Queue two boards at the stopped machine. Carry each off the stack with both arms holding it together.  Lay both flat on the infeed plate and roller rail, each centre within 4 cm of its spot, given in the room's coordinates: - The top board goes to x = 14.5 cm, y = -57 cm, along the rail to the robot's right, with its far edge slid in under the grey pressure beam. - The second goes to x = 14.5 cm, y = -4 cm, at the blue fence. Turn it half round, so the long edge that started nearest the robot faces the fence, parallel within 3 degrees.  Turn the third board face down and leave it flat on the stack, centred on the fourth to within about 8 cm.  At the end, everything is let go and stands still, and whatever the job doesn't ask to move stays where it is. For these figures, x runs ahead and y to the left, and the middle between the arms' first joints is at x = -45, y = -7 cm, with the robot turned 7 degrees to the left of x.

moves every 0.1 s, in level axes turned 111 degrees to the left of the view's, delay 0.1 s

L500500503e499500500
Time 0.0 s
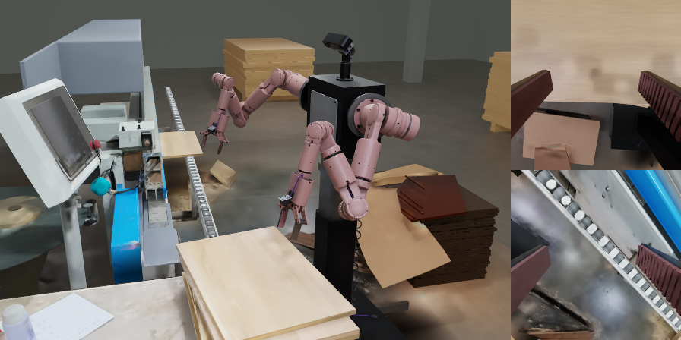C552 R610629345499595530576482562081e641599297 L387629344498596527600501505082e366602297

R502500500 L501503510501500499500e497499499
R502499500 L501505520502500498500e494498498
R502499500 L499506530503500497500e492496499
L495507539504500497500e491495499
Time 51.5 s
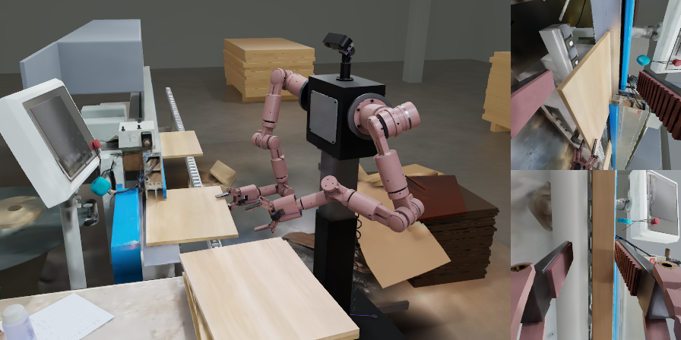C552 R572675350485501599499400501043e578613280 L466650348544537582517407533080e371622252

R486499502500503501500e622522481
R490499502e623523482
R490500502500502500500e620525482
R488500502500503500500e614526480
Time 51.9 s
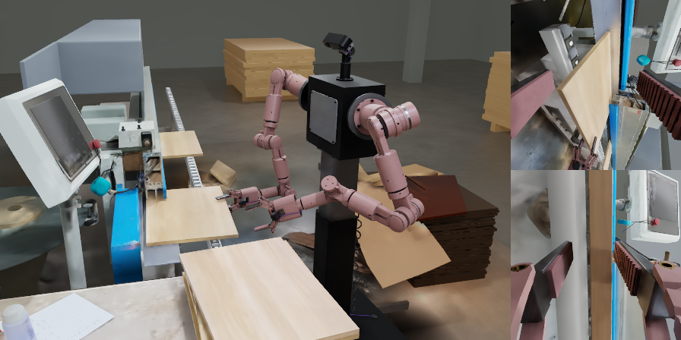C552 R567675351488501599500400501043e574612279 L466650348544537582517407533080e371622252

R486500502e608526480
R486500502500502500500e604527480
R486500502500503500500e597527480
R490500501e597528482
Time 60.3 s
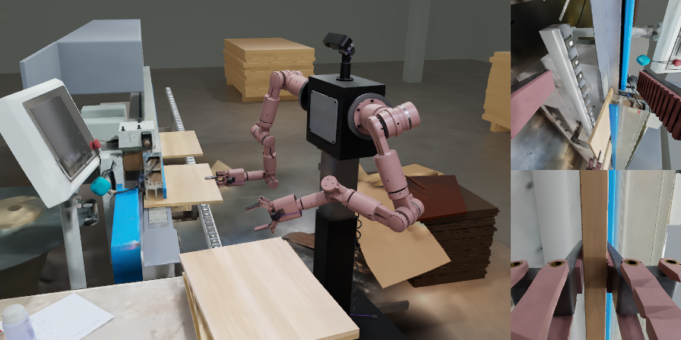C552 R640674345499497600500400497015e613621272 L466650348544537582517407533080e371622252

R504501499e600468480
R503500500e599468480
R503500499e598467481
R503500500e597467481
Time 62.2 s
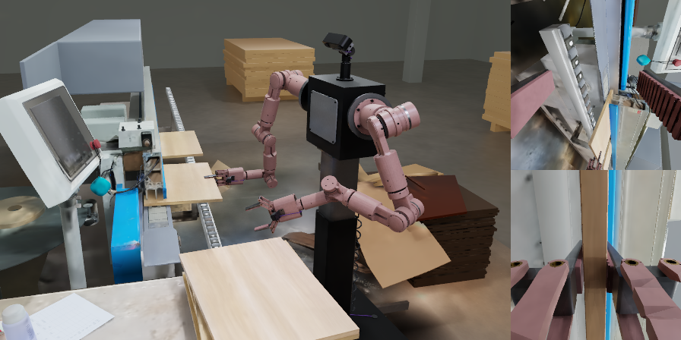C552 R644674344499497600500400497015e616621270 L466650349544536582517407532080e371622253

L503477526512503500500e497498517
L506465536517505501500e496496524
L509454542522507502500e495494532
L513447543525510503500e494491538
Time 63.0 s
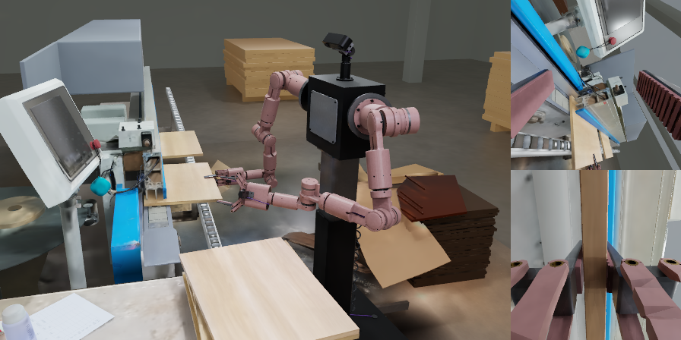C552 R644674344499497600500400497015e616621270 L477615376565493575525408470080e367615279

L508469536521514520500e494471545
L498479541518512523500e494468543
L487486547514508525500e494466539
L473489554511503526500e494463536
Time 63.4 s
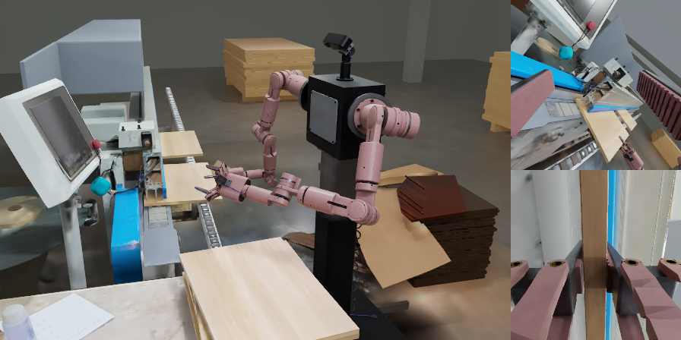C552 R644674344499497600500400497015e616621270 L479605392581498559541431440080e365603296

L461488558508498526500e495464530
L451485559505494523500e495466525
L446484555504492521500e495468520
L448481547502490516500e496472516
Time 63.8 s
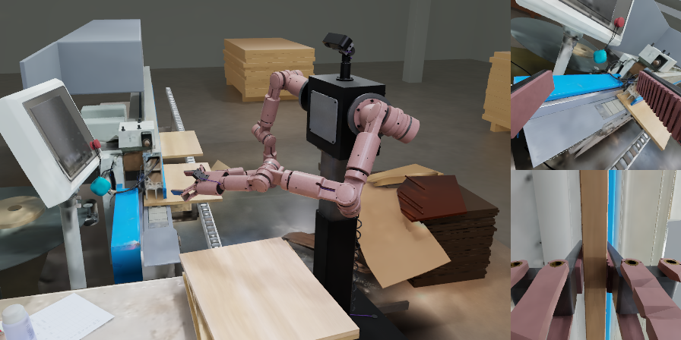C552 R644674344499497600500400497015e616621270 L461602416575522562565457437080e362588309

L451481539502490512500e496477512
L461484528501492509500e497483508
L477490516500495505500e499490505
L492495506e500496502
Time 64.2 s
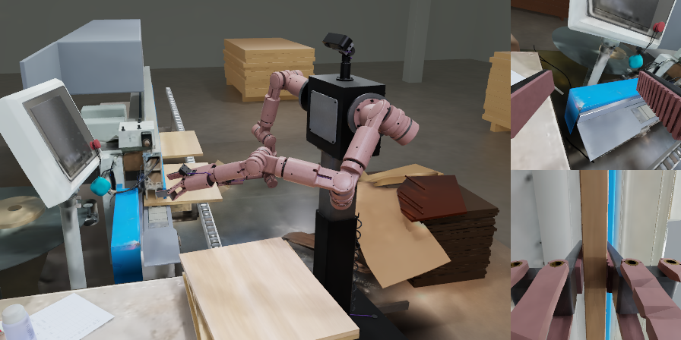C552 R644674344499497600500400497015e616621270 L443595430562532571578470445080e361580313

L498499501
hold
hold
hold
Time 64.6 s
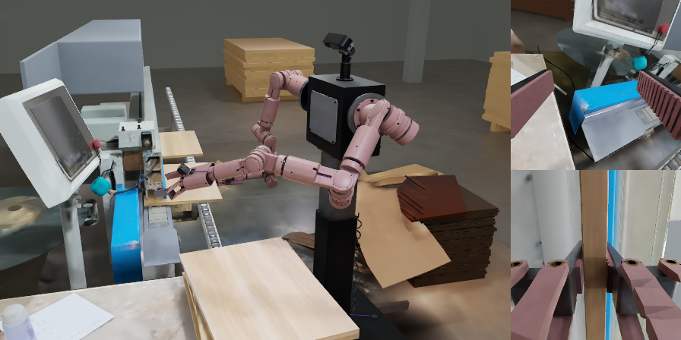C552 R644674344499497600500400497015e616621270 L441595431561533572579471446080e361579314

hold
L496508503498499501500e502499501
L484531508492495506500e507500504
L467557512486490512500e514501507
L452573510481485516500e520501509
L439577504479481519500e523500510
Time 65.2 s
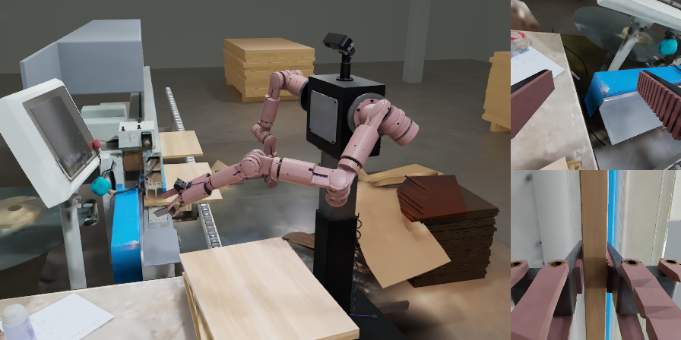C552 R644674344499497600500400497015e616621270 L430612435547551572588475460080e365579316

L433569495479480520500e524499510
L435556487482481518500e522498509
L447537485487484514500e517498507
L467521489492490509500e512498504
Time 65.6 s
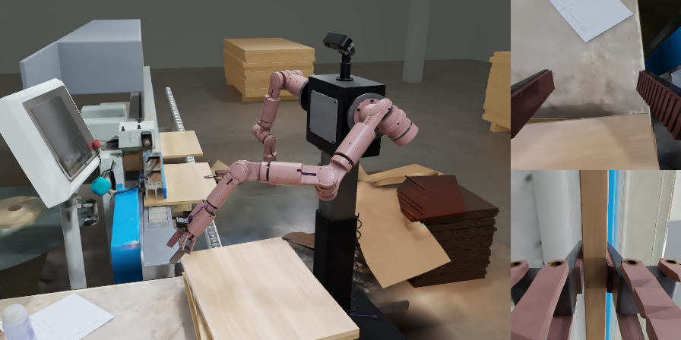C552 R644674344499497600500400497015e616621270 L402640432509579561600494493080e373578319

L489506496497496504500e506498503
hold
hold
hold
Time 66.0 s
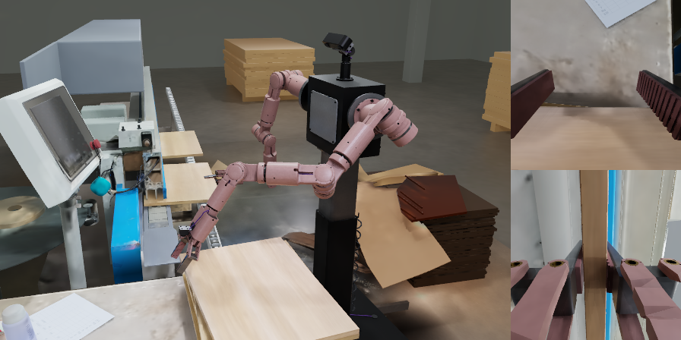C552 R644674344499497600500400497015e616621270 L396643430500582557600500499080e376578320

hold
R500500500500500500530 L500506500
R500500500500500500530 L500512499
R500500500500500500525 L500513499
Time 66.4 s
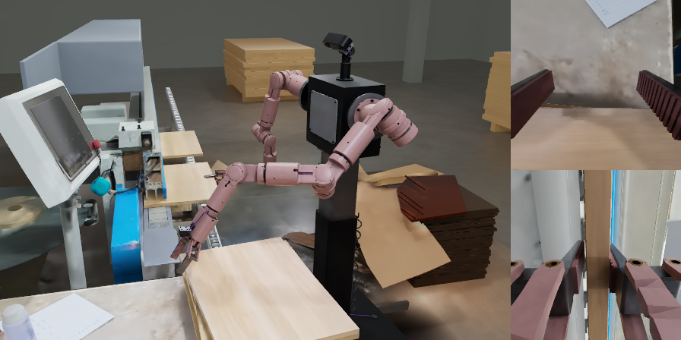C552 R644674344499497600500400497028e616621270 L396644430500582558600500499080e376578320

R500500494499500500507 L500511499
R500499488498500500500 L500509499
R500499486497500500500e489500500 L500509499
R500499487e487501497 L500510499
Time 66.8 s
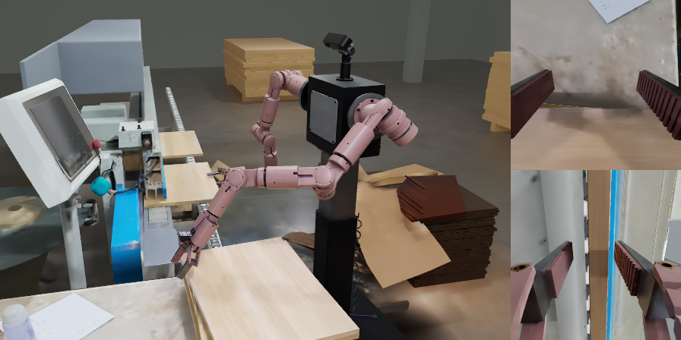C552 R645674340499500600499400500043e615621270 L396648430500582558600500499080e377580320

R496500492498499500500 L500507499
R499499491 L501503493500501500500
R500499490498500500500 L502501488
R500499489 L501502486500502500500
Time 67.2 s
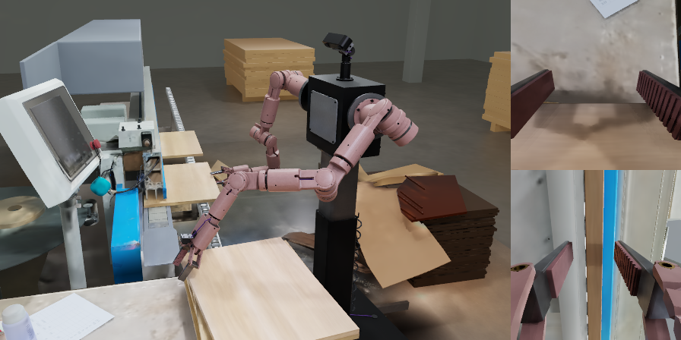C552 R644674336499503600500400503043e612621270 L398651428501582558600500498080e376582318

R500499490498500500500e491501494 L502501487
R500499490e490501494 L501502486499502500500
R497500489498499500500 L501502486499503500500
R499499489498500500500 L501501486500503500500
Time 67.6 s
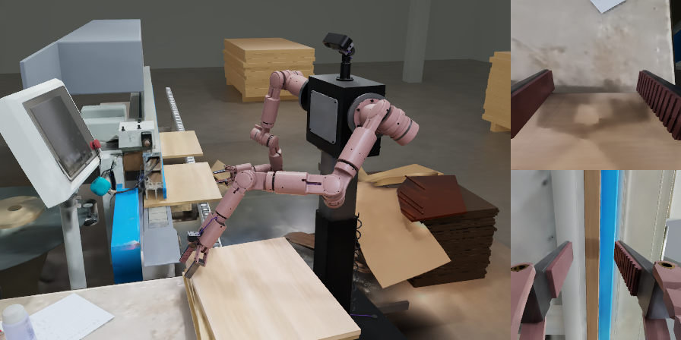C552 R644673332499505600499400505043e609621269 L398650423503581558600499496080e371586315

R499499490498500499500 L502502486
R497498491 L502502487500503501500
R496498491498499500500 L502502486499503501500
R495498491 L502502485499503501500
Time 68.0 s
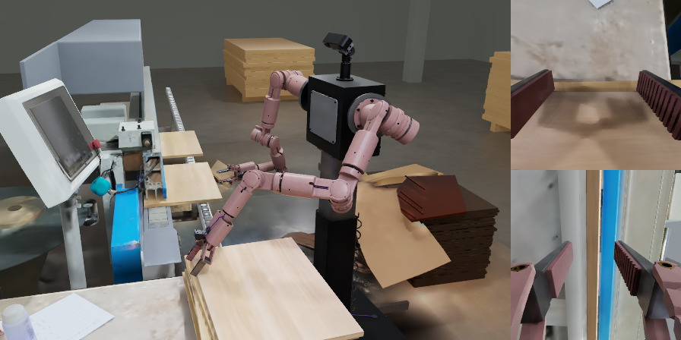C552 R643673327499508600499400508043e608622268 L399649418505581559600499492080e366588311

R495497492498499500500 L502502486500503500500
R493497494 L502502486500504500500
R491496496500499500500 L502502485499504501500
R490496496500498500500 L503503485499504501500
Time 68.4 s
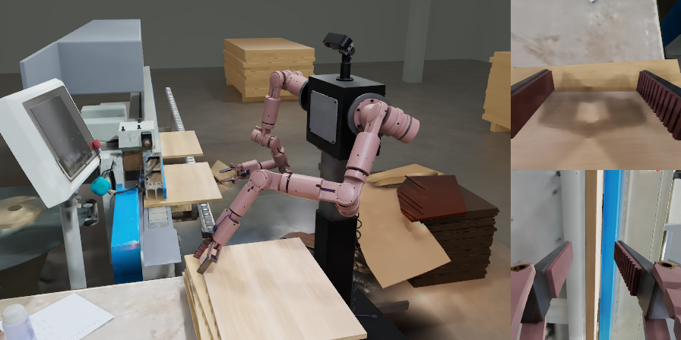C552 R641672324497510599499401510043e605621269 L400649413508581558599499488080e362590308

R491497496 L503502487500503500500
R491496497499498500500 L502502486500503500500
R490496497 L502502485500504501500
R490496498500498500500 L502502485500504501500
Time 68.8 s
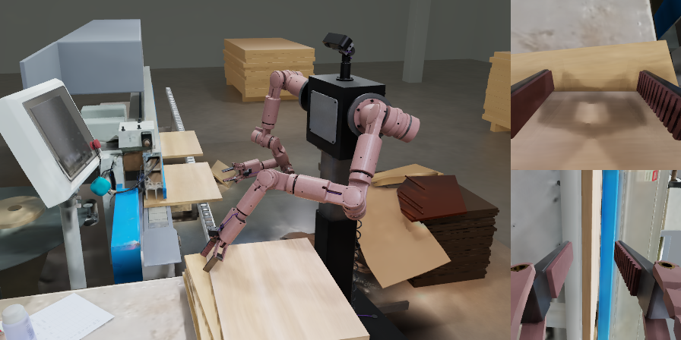C552 R637670322495511599498401511043e603621269 L402649407510581558599499483080e359591304

R490496498 L502503486499503501500
R490496498499498500500e490500498 L502503486499503501500
R489496498 L502502486500504500500
R488496497500498500500 L502502484500504500500
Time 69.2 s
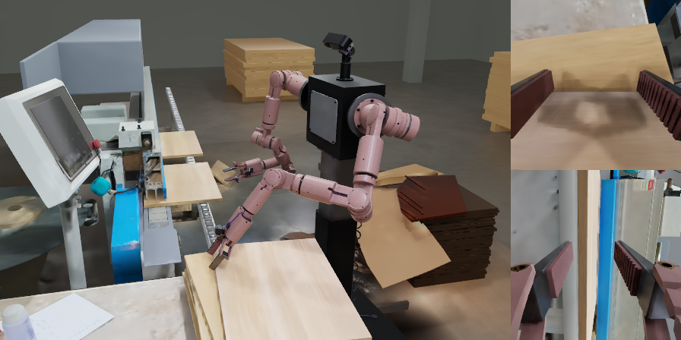C552 R633668321492512599498401511043e600621270 L403649402513581557598499479080e356592301

R491496498 L501502486499503501500
R491496498500498500500 L501502486499503501500
R490496498 L502501486500504501500
R489496498499498500500 L502502485500504501500
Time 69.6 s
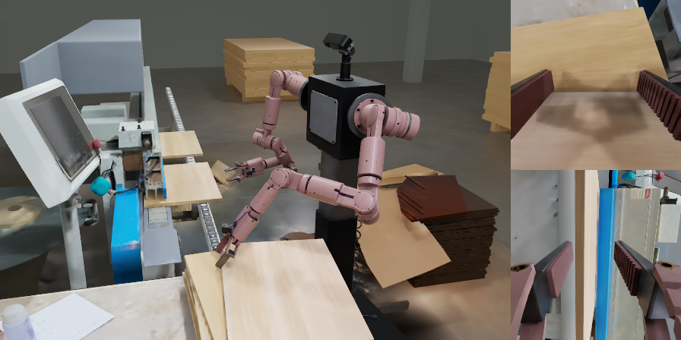C552 R628667320490512599498401512043e597621270 L404649396515581557597499475081e352593298

R490496498 L502503486500503500500
R490496498500498500500 L502502486500503500500
R490496497500498500500 L501502485499504501500
R490496497500498500500 L501502485499504501500
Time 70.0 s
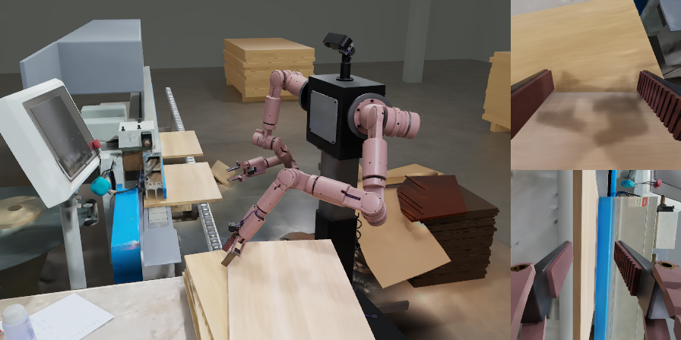C552 R624665319487513598497401512043e594620270 L405650390518581556596499470081e349594294

R490496498500498500500 L501502486500503500500
R491496498500498500500 L501496493
R490496498499498500500 L501490499
R489496498 L501487502
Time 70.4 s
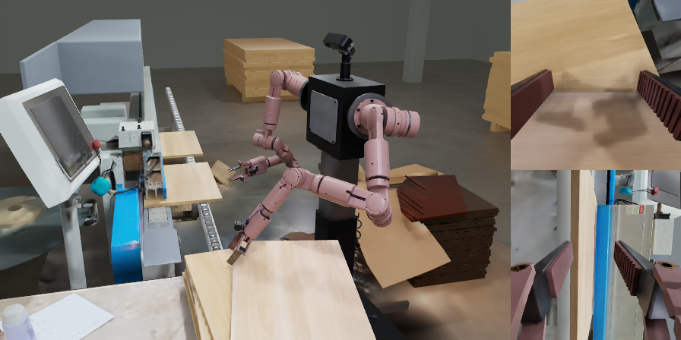C552 R620663318484513598497401513043e592620270 L406649386520581555594499467081e347593292

R489496498500498500500 L501486503
R492497498 L501488503
R492496498500498500500 L500488500
R490496498 L499488497
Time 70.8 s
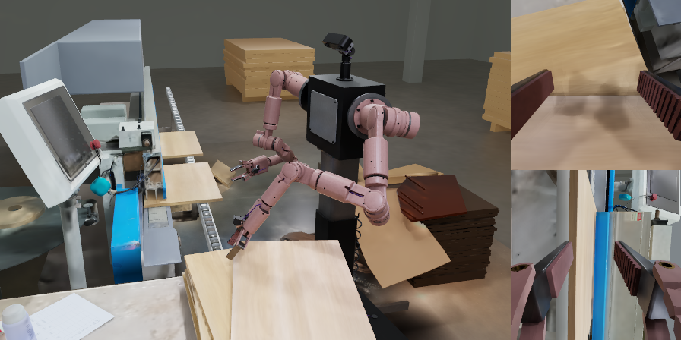C552 R616662317482513597497401513043e590619271 L406645386519582554594500467081e347591294

R491497498500498500500e490499494 L499489496
R492497498e490499494 L499490497
R492497498 L499491498
R493498499499499500500 L499492498
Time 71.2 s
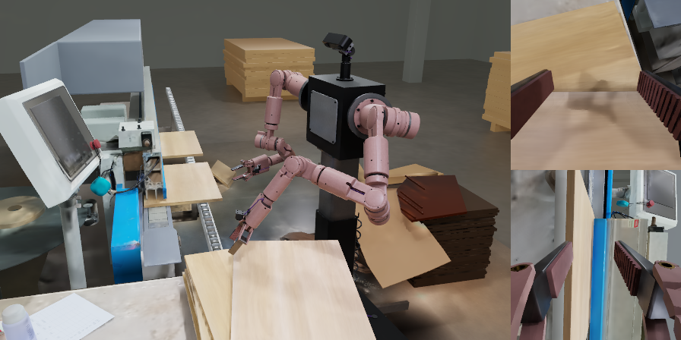C552 R612660317479513597496401513043e586619269 L406640384519582554594500467081e346589295

R495498499 L499494498
R496498499 L499494498
R496498499500499500500 L499494498
R495498499e494499494 L499495498
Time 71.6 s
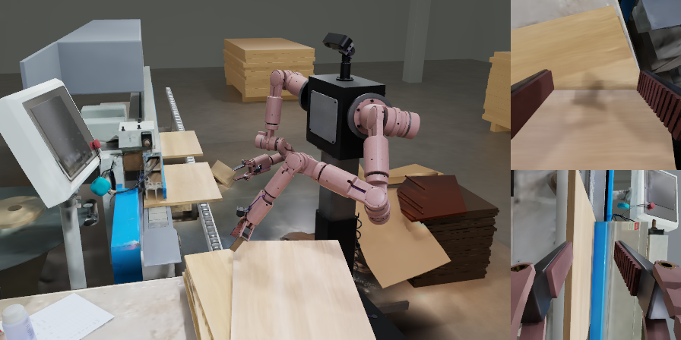C552 R610660316478514597496401514043e585618269 L405638384519582554594500467081e345588295

R496498499e493499493 L500495498
R495499499500499501500 L500495498
R496499499 L500496499
R497499499 L499497499
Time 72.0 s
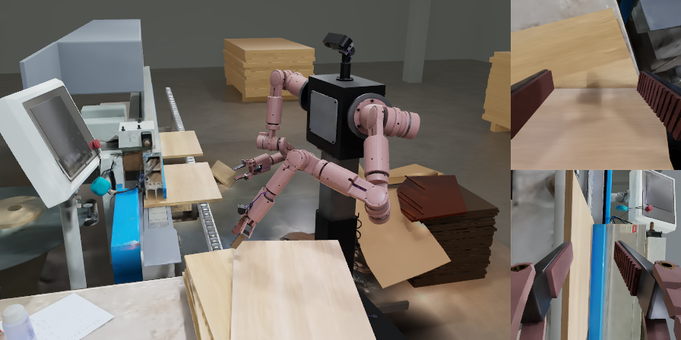C552 R609659316477514596496401513043e583618268 L405636383519582554594500467081e344587295

R497499500500499500500 L499497499
R498499500 L499497499
R498498499 L500497499
R498499499e494499494 L500497499
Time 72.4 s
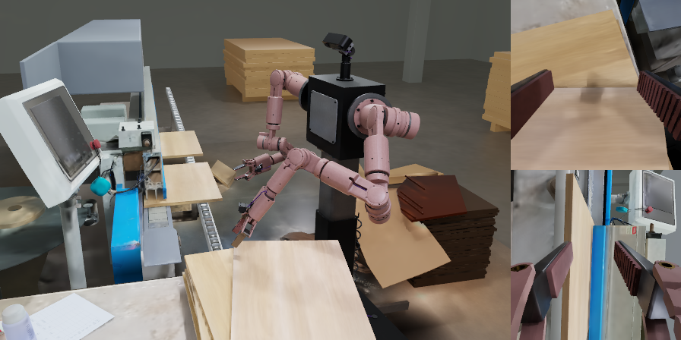C552 R608658316476514596496401513043e582618268 L405634382519582554594500467081e344586295

R498499500e494499493 L500498499
R497499499 L499498499
R498499499 L500498499
R498499500500499500500 L500498499
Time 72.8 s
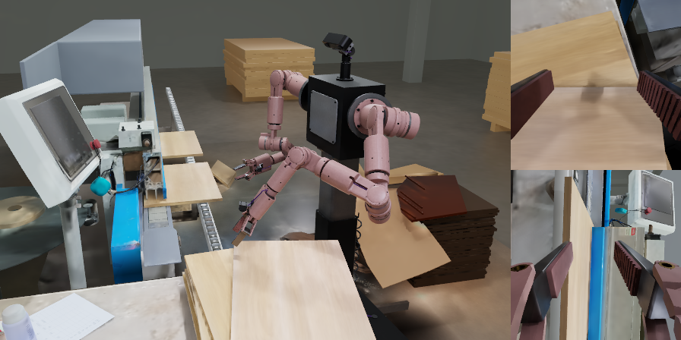C552 R607658316476514596496401513043e580617266 L405633382519582554594500467081e343586295

R498499500 L500498499
R498499500 L500498499
R498499500 L500498499
R498499499 L499498499
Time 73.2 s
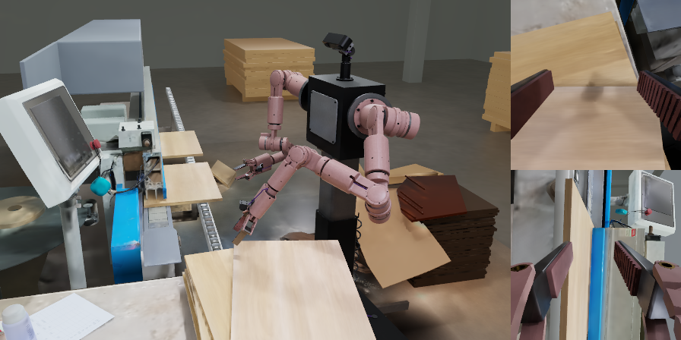C552 R606658316476514596496401514043e580617266 L405633382519582554594500467081e343585295

Re496500494 L499498499
Re497500494
hold
hold
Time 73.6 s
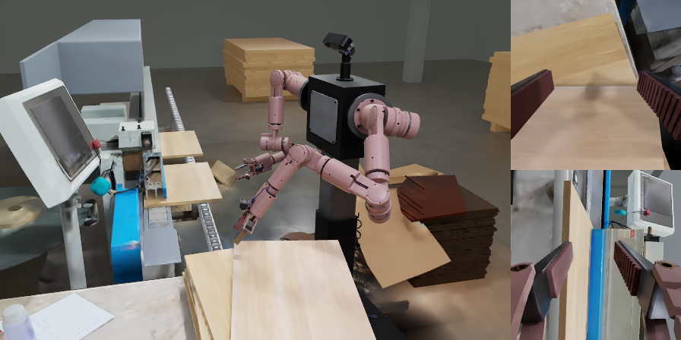C552 R605657316475514596496401513043e579617265 L404632381519582554594500467081e343585295

hold
L502500499e501500501
L507503498500501498500e501503499
L513506497500502495500e501508494
L519509495500503493500e501512490
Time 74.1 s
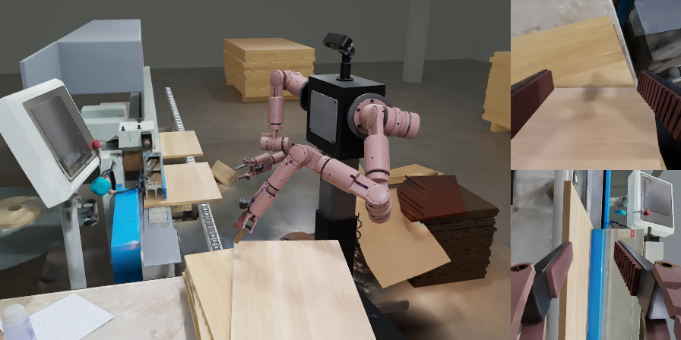C552 R605657316475514596496401513043e579617265 L406632381522581554594498466081e343586294

L524510492501503491500e501516486
L527511490502503488500e501519481
L529511488502503486500e501521476
L529509486502502485500e503522473
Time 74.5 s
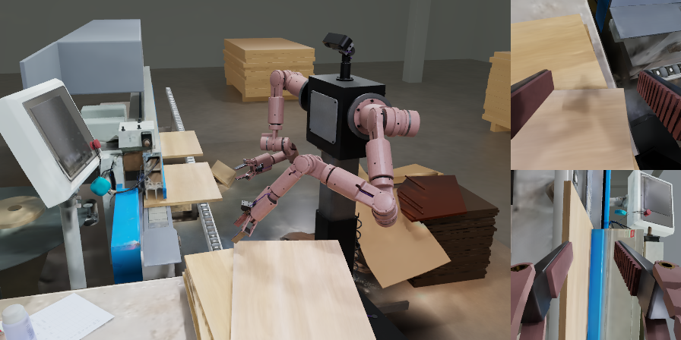C552 R605657316475514596496401513043e579617265 L418636378537575554591484461081e343593287

L528506486503501484500e503523469
L524502485503499483500e504522464
L519498485504498482500e504521460
L513495486505497482500e504519455
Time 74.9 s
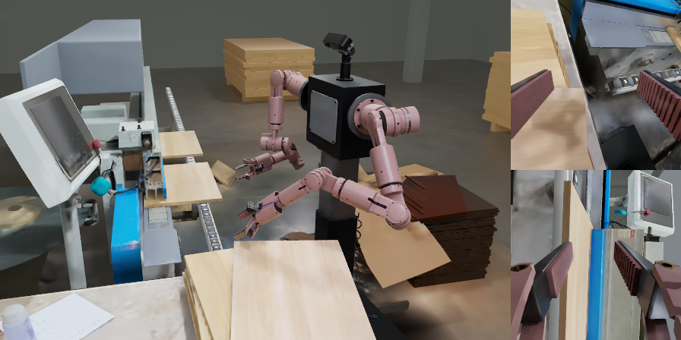C552 R605657316475514596496401513043e579617265 L429636372555560558584464459081e345602274

L504492486506494483500e505516451
L494487487507492483500e506512447
L485485486508491484500e506507445
L475483486509489486500e508503442
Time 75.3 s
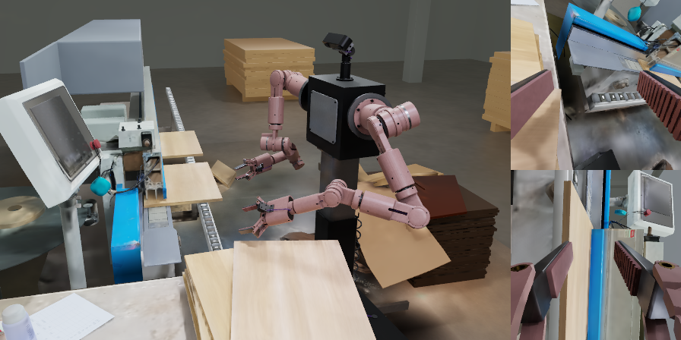C552 R605657316475514596496401513043e579617265 L430630368562537569575447461081e347608253

L466481486509487488500e510498443
L457479484510485489500e511493442
L451478480510485492500e512488443
L446477477510484494500e513483445
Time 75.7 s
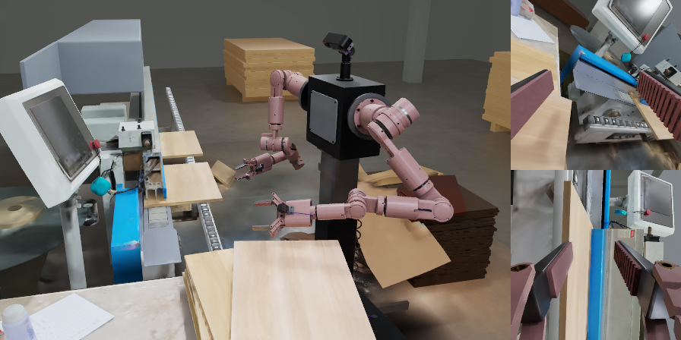C552 R605657316475514596496401513043e579617265 L415620362552514584572440466081e351607229

L443474474511484496500e514479448
L443475471510484499500e515476452
L444474467510484502500e517474454
L447470466510485502500e517472459
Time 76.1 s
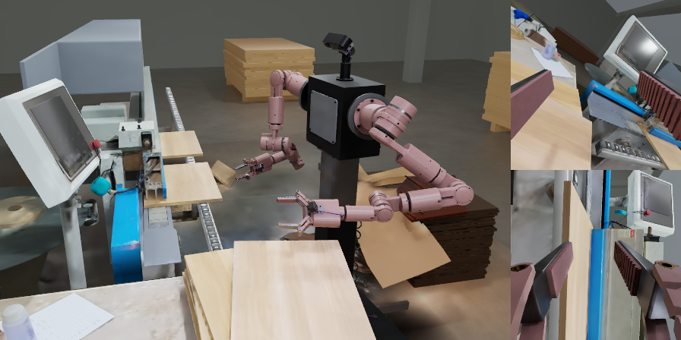C552 R605657316475514596496401513043e579617265 L391608351530496595577441473081e357598207

L453471465509487504500e516471465
L457470465508488505500e516470468
L464471466507489506500e515471473
L469472468507490507500e515474477
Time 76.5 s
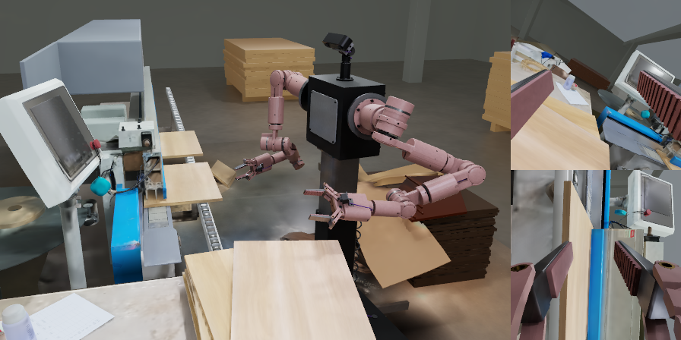C552 R605657316475514596496401513043e579617265 L371594336512483598584449481081e364586193

L475474471506492506500e514477482
L481477476505494505500e512480485
L486482481504495505500e509484489
L491487486503496504500e506488492
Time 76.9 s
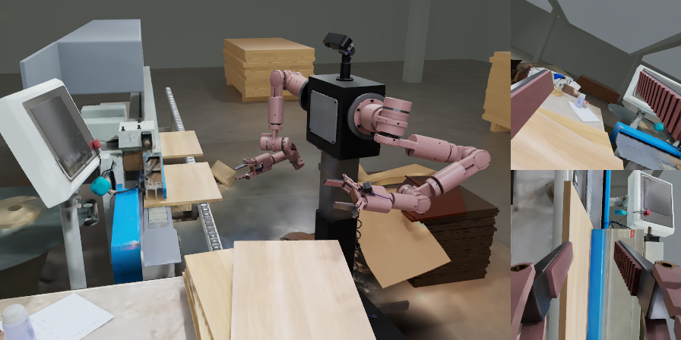C552 R605657316475514596496401513043e579617265 L361583325502475597590458487081e369577185

L495492492501498502500e504492496
L498498497e502497498
hold
hold
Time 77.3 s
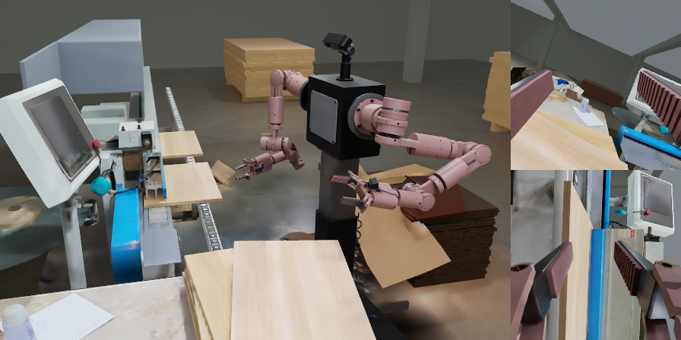C552 R605657316475514596496401513043e579617265 L359580322501473596591461489081e371574183

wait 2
L500503499500500498500e501501500
L499513496499499493500e503500499
L499527493496498486500e505499497
L500540488494497479500e507498496
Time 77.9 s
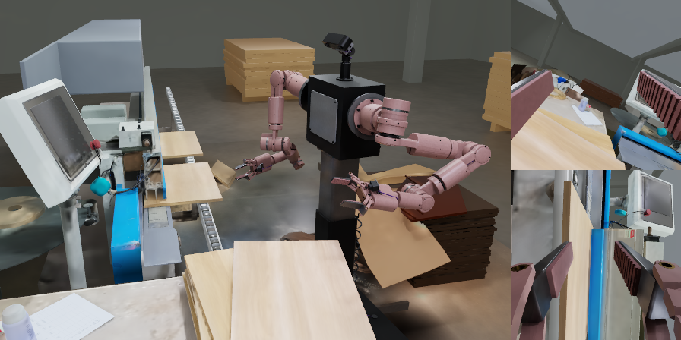C552 R605657316475514596496401513043e579617265 L359584321498475597588454490081e372575183

L503550483494496474500e509498495
L508557478493495471500e511499495
L515559474492494470500e513498494
L522561469492493468500e514497494
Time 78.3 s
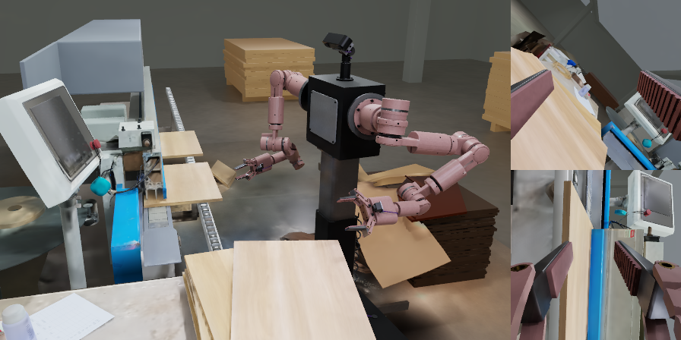C552 R605657316475514596496401513043e579617265 L361606313484488598564423501081e376574181

L528558467492492468500e515497494
L534553467492491469500e516497494
L537546468493491472500e515497495
L537537470494493475500e514497496
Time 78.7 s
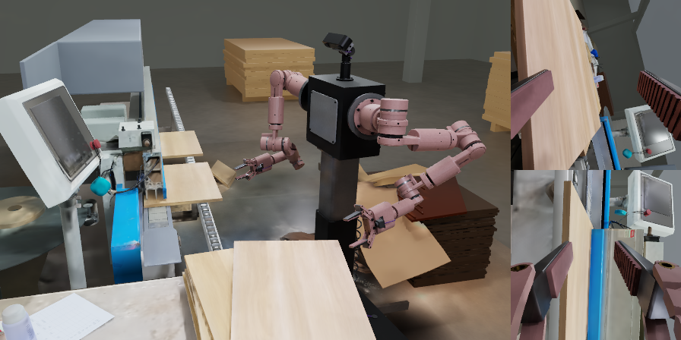C552 R605657316475514596496401513043e579617265 L374629299471509595521404516081e382573178

L534528475494494479500e512496496
L526519481495495485500e509497497
L516510489498497491500e506499499
L506504496499499497500e502500500
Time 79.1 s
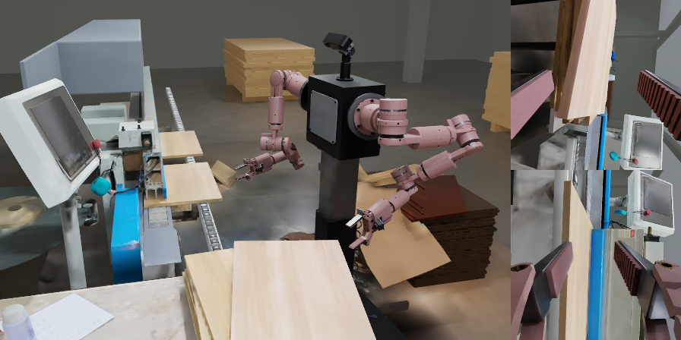C552 R605657316475514596496401513043e579617265 L386640290469525592493403524081e387571177

hold
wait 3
R500501500e501501500
R500502501501499499500e504502499
R501503503503498499500e507503497
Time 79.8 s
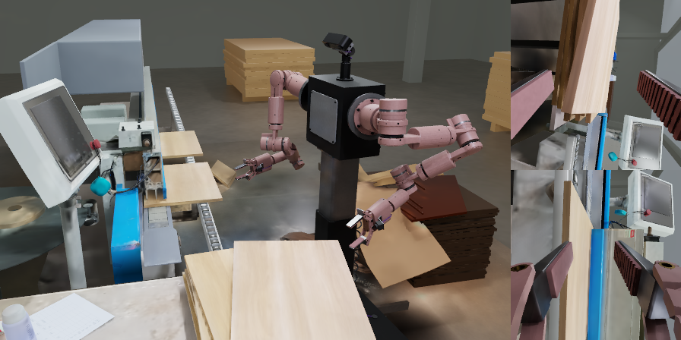C552 R605657316475513596496401513043e579617265 L387640289468526591491403524081e387571177

R502505504504498499500e510504495
R502508505504497499500e512505494
R501509506505497499500e514505493
R499509506506496498500e516506492
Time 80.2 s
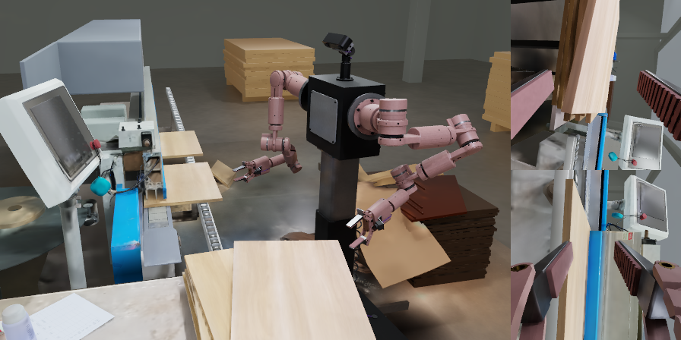C552 R606660318472508596494400507043e583619263 L387640289468526591491403524081e387571177

R498509505507496498500e519506491
R497511505507495499500e521506489
R494511504507495500500e523505488
R491510502506495500500e523504488
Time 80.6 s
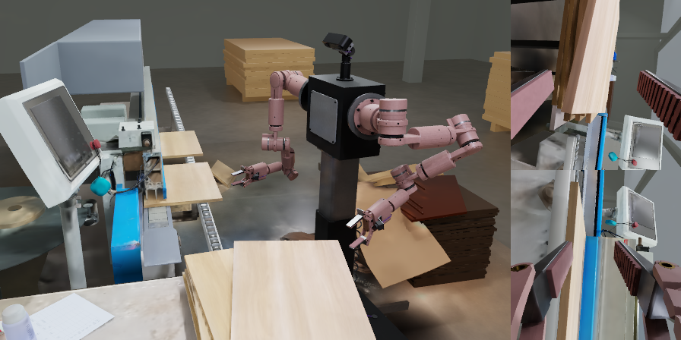C552 R604664320466499594492400496043e591621259 L387640289468526591491403524081e387571177

R489510500505494500500e524503487
R486510497505494500500e526503486
R483508494505494501500e527502485
R481507490504494502500e528500485
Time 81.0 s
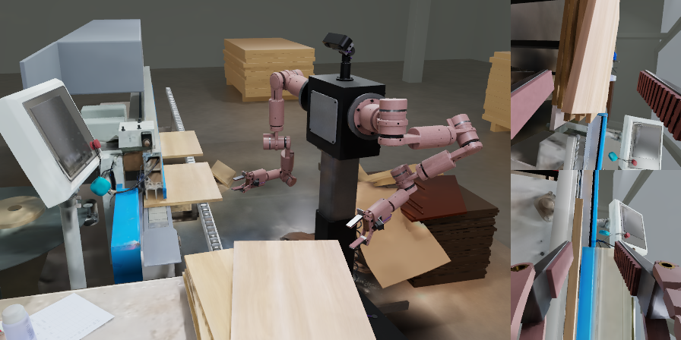C552 R599668320458491590492401487043e601622253 L387640289468526591491403524081e387571177

R478506487503493502500e527499485
R478503485502494502500e526498486
R477501481501494503500e524497487
R475500479501494503500e527496487
